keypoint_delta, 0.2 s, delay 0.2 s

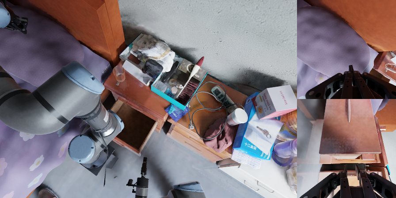R -22 1341 101, 10 -1 99, 0 -100 -1, 26. L -563 710 611, 2 97 22, 100 -3 5, 0. Camera 1072, 0 93 37, 100 0 0

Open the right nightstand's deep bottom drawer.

R582502585621498451622507451 L500500500496500500505500500
